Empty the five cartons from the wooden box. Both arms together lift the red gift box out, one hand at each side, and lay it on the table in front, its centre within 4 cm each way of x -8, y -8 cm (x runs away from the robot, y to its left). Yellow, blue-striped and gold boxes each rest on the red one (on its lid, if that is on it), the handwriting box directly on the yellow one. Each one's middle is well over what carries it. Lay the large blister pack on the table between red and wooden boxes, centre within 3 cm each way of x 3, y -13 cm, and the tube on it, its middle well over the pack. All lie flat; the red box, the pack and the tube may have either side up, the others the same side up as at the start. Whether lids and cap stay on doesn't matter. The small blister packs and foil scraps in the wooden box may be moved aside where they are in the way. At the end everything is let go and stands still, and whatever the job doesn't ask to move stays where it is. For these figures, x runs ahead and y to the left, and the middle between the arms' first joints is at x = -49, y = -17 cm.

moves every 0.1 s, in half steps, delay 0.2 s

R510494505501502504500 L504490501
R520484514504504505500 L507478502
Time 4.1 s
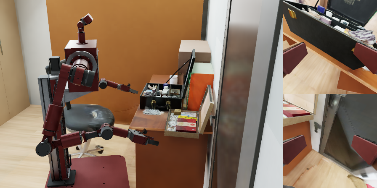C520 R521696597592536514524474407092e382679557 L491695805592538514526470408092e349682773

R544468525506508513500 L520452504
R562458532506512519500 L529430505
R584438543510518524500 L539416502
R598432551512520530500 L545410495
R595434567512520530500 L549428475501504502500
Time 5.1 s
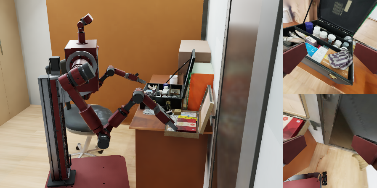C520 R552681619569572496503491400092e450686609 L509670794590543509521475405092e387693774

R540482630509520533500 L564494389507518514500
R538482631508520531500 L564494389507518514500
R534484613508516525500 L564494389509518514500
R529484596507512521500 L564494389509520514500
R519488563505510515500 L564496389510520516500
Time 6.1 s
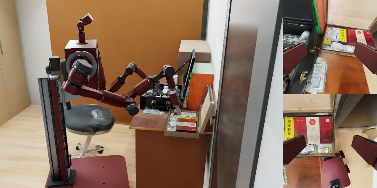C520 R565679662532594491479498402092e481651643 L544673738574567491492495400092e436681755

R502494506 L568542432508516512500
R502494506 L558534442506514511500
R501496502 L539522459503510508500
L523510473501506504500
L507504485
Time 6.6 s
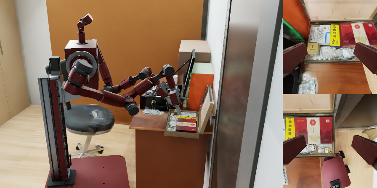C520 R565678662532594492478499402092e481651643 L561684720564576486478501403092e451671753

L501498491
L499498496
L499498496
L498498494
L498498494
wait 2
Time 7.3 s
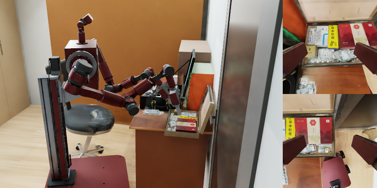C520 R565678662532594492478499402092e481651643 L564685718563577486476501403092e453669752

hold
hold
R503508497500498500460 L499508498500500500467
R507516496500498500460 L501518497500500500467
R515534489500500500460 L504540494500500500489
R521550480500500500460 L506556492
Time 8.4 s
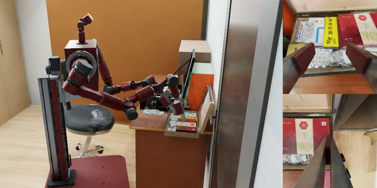C520 R573694656533594493480499402000e481656637 L566701715563576483474500403060e450672754

R509524489 L500526500
R504510494 L500512500
R501504497 L500504500
hold
hold
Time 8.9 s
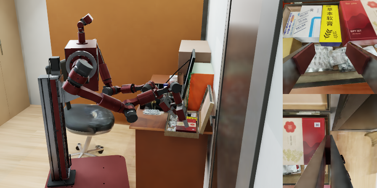C520 R575701653533594493481499402000e481658634 L566709714563576483474500403060e448673755

L504508501
L508516499
L518520498
L524522496
L524510496
L520504495
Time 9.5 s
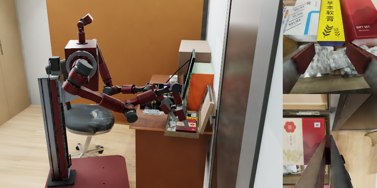C520 R575701653533594493481499402000e481658634 L568714714562576484474500403060e449673755

L512502498
hold
hold
hold
hold
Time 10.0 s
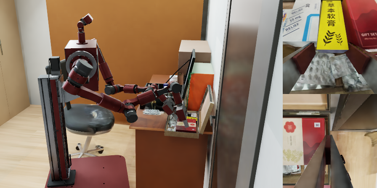C520 R576701653533594493481499402000e481658634 L572714714563576484474500403060e453670755

L499500498502500499478
L500500500502500499478
L500500500500500500491
L500500500500502500494
L500500500500500500494
L500500500500500500495
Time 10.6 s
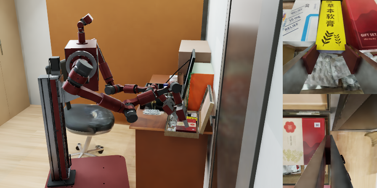C520 R576701653533594493481499402000e481658634 L572714713563576484474501403044e453670755

L499490498500500500505
L499480496
L499460496499498498500
L499440498
L498444494499498498500
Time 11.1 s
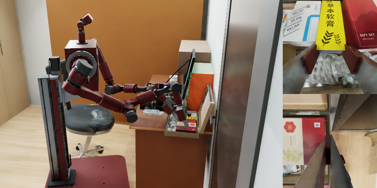C520 R576701653533594493481499402000e481658634 L571712714562577484475501403044e453670754

L497454491499496498500
L487474475499496498500
L478488461499498496500
L467498441499496496500
L458502428499496496500
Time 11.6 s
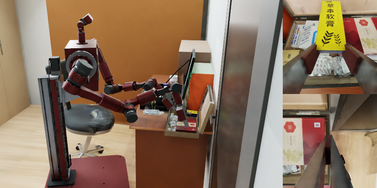C520 R576701653533594493481499402000e481658634 L570701710565575486478501403044e452668750

L462504433501498497500
L470508449501496497500
L484518472
L494530487
L499528496
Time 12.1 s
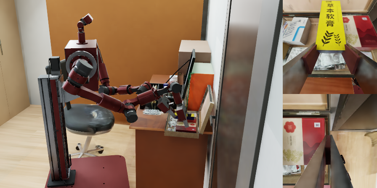C520 R576701653533594493481499402000e481658634 L561701695568573488481501402044e445669741

L497522499
L500512500
hold
hold
hold
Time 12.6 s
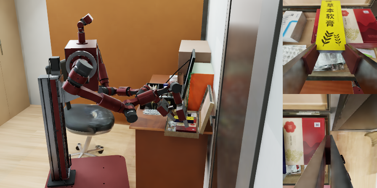C520 R576701653533594493481499402000e481658634 L561706694568572488481501402044e444670741

L500500500500502500517
L500500500500502500517
L500500500500500500505
hold
hold
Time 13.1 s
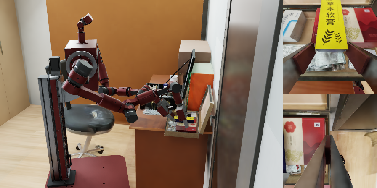C520 R576701653533594493481499402000e481658633 L561707694568573488481501402060e444671741

hold
L494490500498500501500
L486480503
R500512500 L487476511497500503500
R498522501 L489474517496500506500
R497538499 L504482537496500506500
R497548499 L519494555496500506500
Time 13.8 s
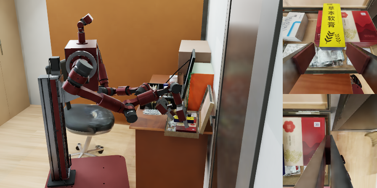C520 R576703653533594493481499402000e481658633 L559703695567573486481499402060e443671742

R499534509 L535498564494500506500
R502514518 L545496563494500506500
R507502527 L562496540494500506500
R507500532 L576496518494500506500
R503500522503500501500 L582492506494500506500
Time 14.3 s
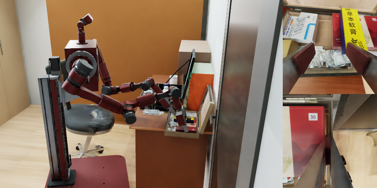C520 R576710655533594492480499402000e480659633 L566702709562577482481493402060e450669748

R501500510504500501500 L585490501494500506500
R499498498510500499500 L563490498
R499498490514500497500 L540490499
R499502492508500497500 L519496500
R499502498 L506498500
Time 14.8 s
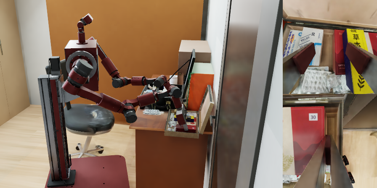C520 R576710659533594498481504402000e480658634 L584700711558579479481488403060e467654752

hold
hold
hold
L500500500498500501460
L500500500498500501460
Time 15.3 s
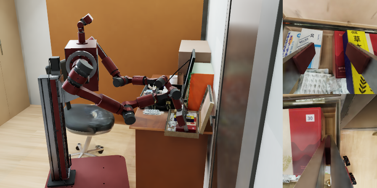C520 R576711658534594499481506402000e479660633 L585701710558579479481488403060e469653752

L500500500500500500463
L500500500501500502476
hold
hold
hold
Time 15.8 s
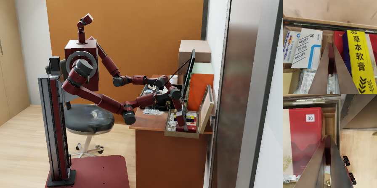C520 R576711658534594499481506402000e479660633 L586701710557579478481487403000e469652752

hold
R498510501504500501500 L500514500
R498520501508500499500 L499528498
R498526501508500499500 L501548497
R498526501508500499500 L503564497
R500514500 L501552497
R499504498 L499536498
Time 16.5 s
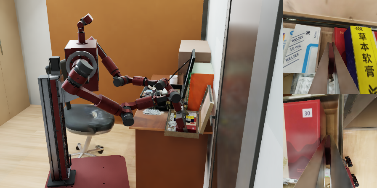C520 R576714659535594504481512402000e478662632 L586708709557579478481487403000e469652752

R500500506 L499518492
R503500514 L497504486
R504500518 L496498482
R504500518 L498500482
R504490511 L499492490
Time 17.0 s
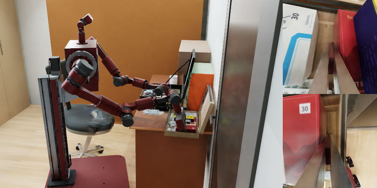C520 R576716659534594505481512403000e477663632 L585715708557580479482487403000e469652752

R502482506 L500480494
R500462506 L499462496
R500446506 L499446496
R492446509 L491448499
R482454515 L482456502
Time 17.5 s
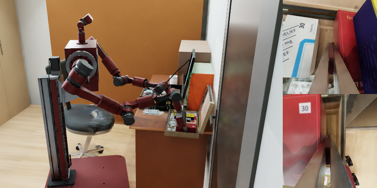C520 R576711660534594504481511403000e478661633 L586710708557580480482489402000e469652751

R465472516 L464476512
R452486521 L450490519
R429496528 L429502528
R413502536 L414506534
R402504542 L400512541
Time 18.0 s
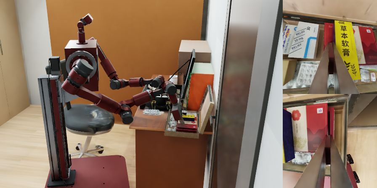C520 R568702665535593506481513403000e473662638 L577700709557579478481486403000e461660750

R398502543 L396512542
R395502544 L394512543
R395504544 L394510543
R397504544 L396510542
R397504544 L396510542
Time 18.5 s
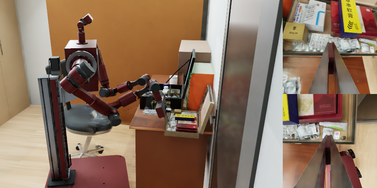C520 R543702676535593506481513403000e452668645 L551701720557579478481487403000e440677752

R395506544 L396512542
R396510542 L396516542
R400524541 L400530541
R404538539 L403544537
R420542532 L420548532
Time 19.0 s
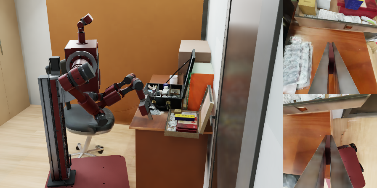C520 R516704687535594506481513403000e429671651 L525704731557579478481487403000e417688756

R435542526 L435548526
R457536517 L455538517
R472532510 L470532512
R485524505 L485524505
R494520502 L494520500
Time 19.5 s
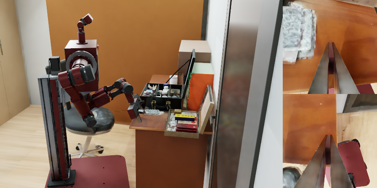C520 R499713694535594506481513403000e412672650 L507715737556580478481487403000e396692763

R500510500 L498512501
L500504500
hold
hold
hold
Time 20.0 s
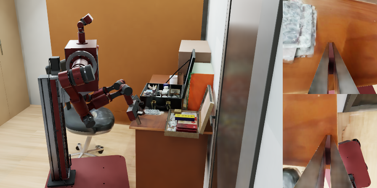C520 R498717695535594505481513403000e411673648 L506717738557579478481487403000e394693764

hold
R503490497499500498500 L504488501499502498500
R508482493499498496500 L510478499
R518458483498492494500 L523452494503502497500
R526438476497490492500 L535430492504504494500
R542434467494488489500 L554428479504504492500
R553438459494486487500 L567438469506504492500
R573458448494486487500 L584456450506506492500
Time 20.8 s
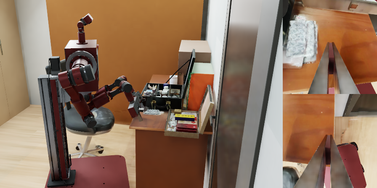C520 R502707691539592506488511401000e414673648 L512707736559578478479489403000e403692762

R586476441494484487500 L598474439505506490500
R596488435494484487500 L605482435505506490500
R604494433493484486500 L608486432506506492500
R606496432493486486500 L595486438506504492500
R603498431494486487500 L579486448506504492500
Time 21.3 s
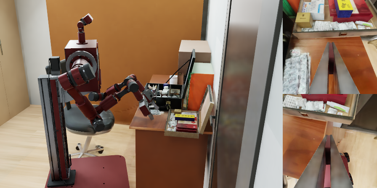C520 R523699676548587507504506400000e429678641 L535699722563575479473497404000e423686756

R588498442496486489500 L554492465502504495500
R572498452497488491500 L533492480
R548498467496494493500 L516496490
R531498479496496495500 L506498498
R512500492
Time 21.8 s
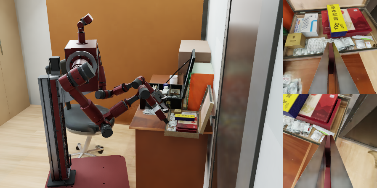C520 R545698661556582510516501401000e444681630 L550697712566572480470500405000e436680752

R503500497
hold
hold
R510500499501504504500 L511502502
R519502500504506505500 L523502507499498503500
R544502500506514511500 L553502514496496506500
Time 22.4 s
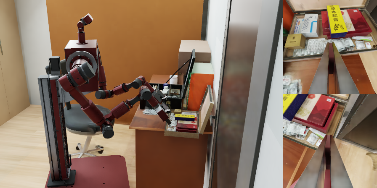C520 R549698660557582510518499402000e447681628 L551697712566572479470500405000e437679752

R563506498508520516500 L576504518494494508500
R583508497512526521500 L602508514493492511500
R598516496513532525500 L620516505490490514500
R587520496512530521500 L610514494491490511500
R568524496510524518500 L593510487494492508500
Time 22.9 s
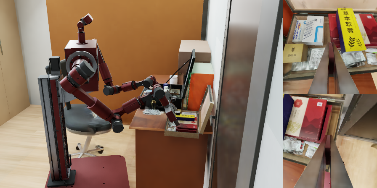C520 R564701659546589507499508400000e462672632 L570701715561577479476493403000e452669753

R545520495506514513500 L562508489496496506500
R528512497503508508500 L539502495
R512506498501504504500 L518500498
R504500499 L504500501
hold
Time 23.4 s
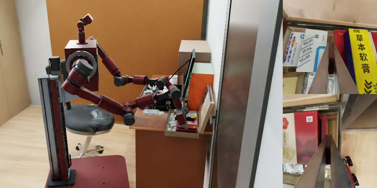C520 R576706659535594506482513403000e479661632 L588703714557579479481488403000e470652754

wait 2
R500510500 L499510498
R500520500 L499522496
R502530499 L497530492
R502536499 L497534491
R502532499 L498530488
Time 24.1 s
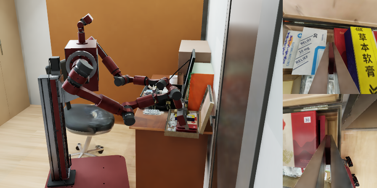C520 R577710658535593506482513403000e479661631 L588707713558579478481487403000e470651754

R502526499 L497526486
R500514500 L497520484
R500504500 L497516486
R501500508 L497508484
R503500516 L496502482
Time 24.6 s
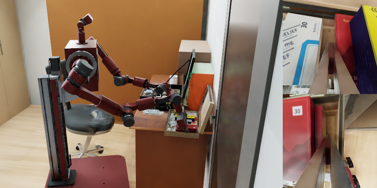C520 R578715658535594506482513403000e479662630 L587714710557579479481488403000e470651753

R505500520 L495500480
R505500521 L499498479
R504500518 L499498484
R503498514 L498498488
R501498515 L498500488
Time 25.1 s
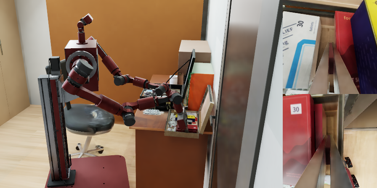C520 R578716658534594503481510402000e479661631 L587714709558579481481490402000e471650751

R501500515 L498500488
R503500514 L497500486
R503498514 L498500488
R501498515 L498500488
R501500515 L498498488
R501498515 L498498488
R501498515 L498500488
R501500515 L498500488
R501500515 L498498488
R501498515 L498498488
R501498508 L501500496
R499500503 L501500502
R496498495 L503498508
R497498491 L503500514
R497488492 L503500514
R497476497 L500500513
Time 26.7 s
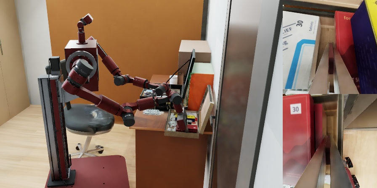C520 R578716658535594505481512403000e479662630 L587714709557579480481489403000e471650752

R500470500 L501500508
R501470504
R501482510
R503496516
R504500511
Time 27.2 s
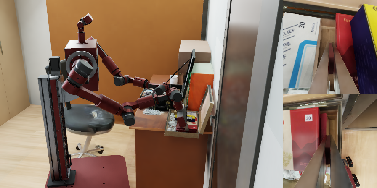C520 R578710658535594506481513403000e479661631 L587714710558579478481487403000e470651753

hold
hold
hold
R499502504500502500500
R497506510
R498504513
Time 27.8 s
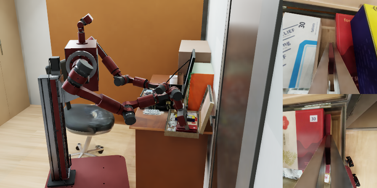C520 R578709660535594506481513403000e480660632 L587714710558579478481487403000e470651753

R503500516
R503498509
hold
R501494502
R500486500
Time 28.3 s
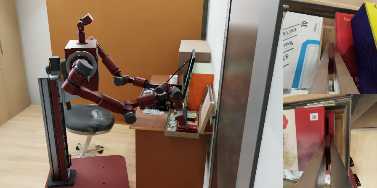C520 R578710662535594505480513403000e480659633 L587714711558579479481487403000e470651753

R499490498 L502500495
R499496496 L503500490
R497500491 L502498489
R498500488 L500498487
R495502487 L499498490
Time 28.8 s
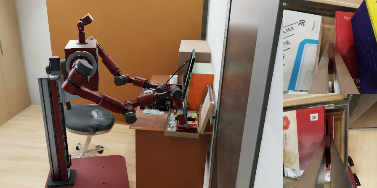C520 R578708662535594505480513403000e481659633 L587715710557579479481488403000e471650753

R497504486 L497500492
R497506484 L498500494
R494508483
R495518487
R498528494
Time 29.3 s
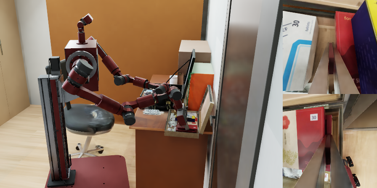C520 R577709659535593506481513403000e479661632 L587714708557579479481488403000e471649751

R501528497
R500500500
R500500500
R504494501
R502492499
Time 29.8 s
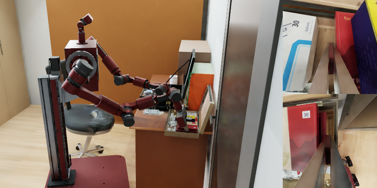C520 R577710656535594505480513403000e478662630 L587714708557579479481488403000e471649751

R500496500
hold
hold
R501492502497502499500 L500500500508500499500
R499488504 L500500500516502497500
R503490514 L500498500512502498500
